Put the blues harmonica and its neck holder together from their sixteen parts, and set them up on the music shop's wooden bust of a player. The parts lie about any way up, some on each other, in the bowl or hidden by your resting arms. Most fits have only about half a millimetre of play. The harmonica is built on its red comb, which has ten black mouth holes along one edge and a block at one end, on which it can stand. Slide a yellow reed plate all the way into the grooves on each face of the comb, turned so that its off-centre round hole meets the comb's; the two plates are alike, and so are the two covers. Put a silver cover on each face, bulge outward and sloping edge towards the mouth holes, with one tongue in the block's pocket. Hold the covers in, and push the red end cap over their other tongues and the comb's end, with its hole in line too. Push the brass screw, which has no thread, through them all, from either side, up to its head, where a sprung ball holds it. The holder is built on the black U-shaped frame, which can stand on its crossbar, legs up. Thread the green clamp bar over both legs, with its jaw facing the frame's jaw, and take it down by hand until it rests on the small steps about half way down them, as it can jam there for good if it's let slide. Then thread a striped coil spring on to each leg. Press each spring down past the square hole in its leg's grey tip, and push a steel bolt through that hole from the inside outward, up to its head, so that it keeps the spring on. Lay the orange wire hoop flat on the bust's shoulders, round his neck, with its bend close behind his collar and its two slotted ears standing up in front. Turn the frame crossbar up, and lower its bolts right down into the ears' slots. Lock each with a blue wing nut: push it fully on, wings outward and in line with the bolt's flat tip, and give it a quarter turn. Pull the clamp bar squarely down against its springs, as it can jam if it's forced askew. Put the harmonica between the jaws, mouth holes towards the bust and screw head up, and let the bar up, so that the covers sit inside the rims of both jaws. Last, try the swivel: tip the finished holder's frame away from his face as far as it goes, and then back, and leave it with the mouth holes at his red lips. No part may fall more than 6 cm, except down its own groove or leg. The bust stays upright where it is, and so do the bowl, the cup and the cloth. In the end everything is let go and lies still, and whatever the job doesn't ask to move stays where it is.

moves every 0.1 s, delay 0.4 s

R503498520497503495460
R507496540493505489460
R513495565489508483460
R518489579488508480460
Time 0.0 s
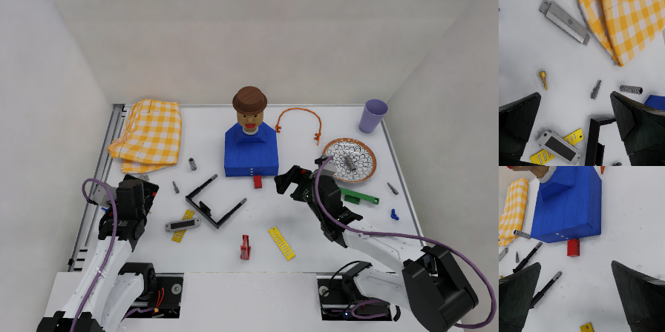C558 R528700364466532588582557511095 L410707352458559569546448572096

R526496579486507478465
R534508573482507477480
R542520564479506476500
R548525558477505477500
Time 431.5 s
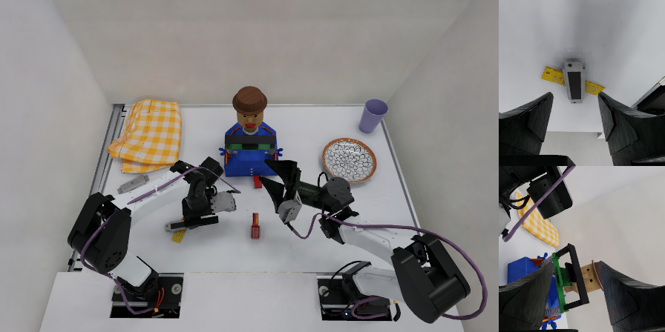C558 R505667352404486525522408531061 L450719338501600498518498402056

L498513496
L497514494
L497515493
L497515494
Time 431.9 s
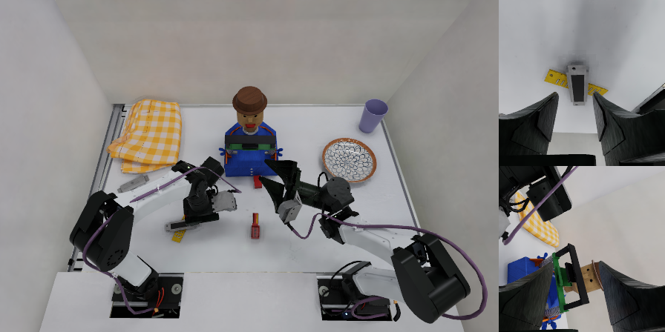C558 R505667352404486525522408531061 L450720339501600500518500402049

L497515494
L497515494
L497515493
L496515493
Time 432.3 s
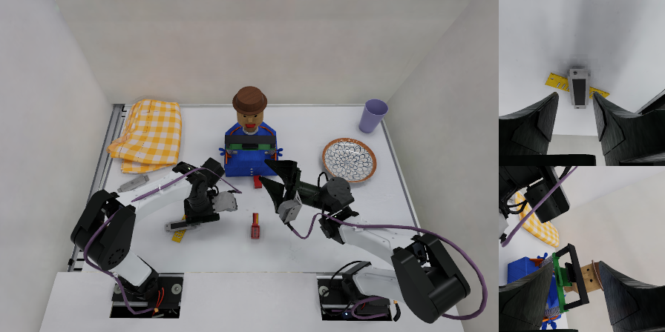C558 R505667352404486525522408531061 L451722340501600500518500402049

L496515493
L496515493
L496515494
L496515495
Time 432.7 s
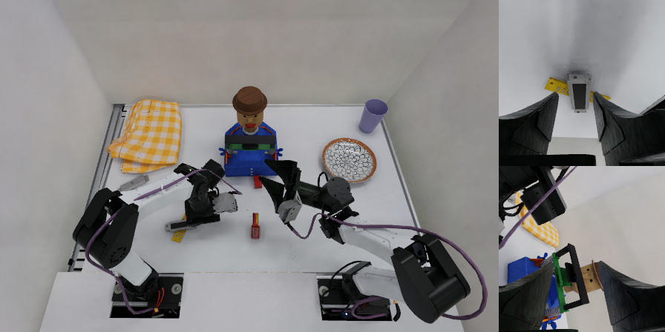C558 R505667352404486525522408531061 L451724340501600500518500402049

L496513494
L496510494
L495508494
L495508494
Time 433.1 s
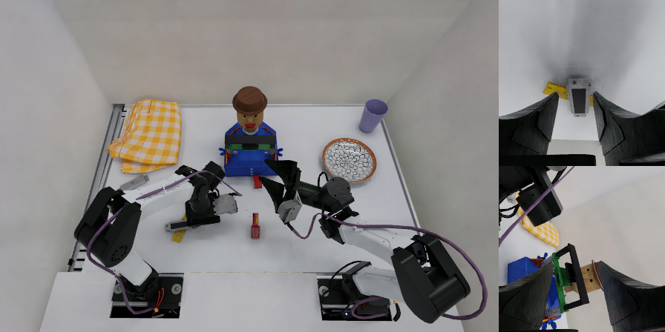C558 R505667352404486525522408531061 L451727340501600500518500402049

L495508493
L495508493
L495506494
L498503497
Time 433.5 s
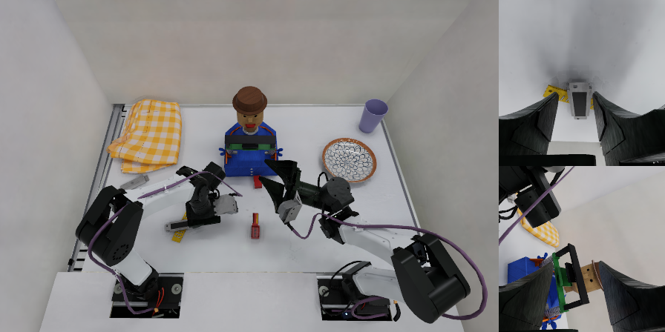C558 R505667352404486525522408531061 L451728340501600501518500402049

hold
hold
hold
hold
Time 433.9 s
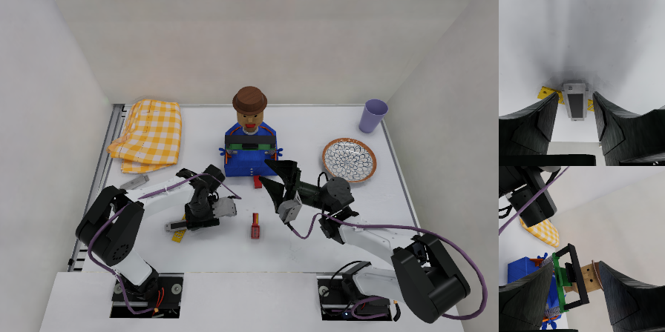C558 R505667352404486525522408531061 L450729338500600499518499402049

hold
L500500499499499500460
L500500499499499500460
L500500499499499500464
